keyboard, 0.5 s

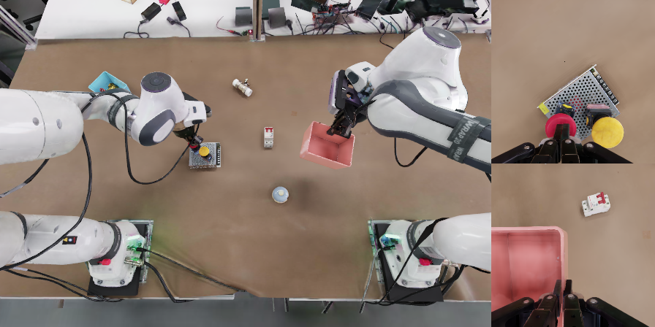R 252 664 331, -25 97 -4, 24 10 97, 3. L -219 810 360, 1 100 0, 83 -1 -56, 0. Camera 938, -2 95 32, 100 2 0

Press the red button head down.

R> x3 L> d29 r28 s19
